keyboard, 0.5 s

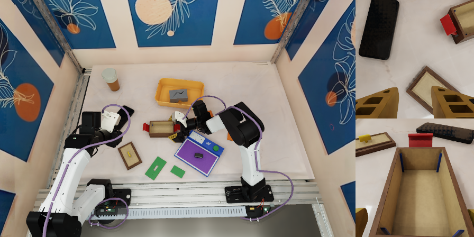R -49 926 484, -93 37 -3, -2 3 100, 92. L -282 810 399, 19 82 53, 94 -1 -33, 32. Camera 961, -2 86 51, 100 2 0

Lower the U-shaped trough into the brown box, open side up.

R> d56 r57 w9 k8 e19 l10 L> x1
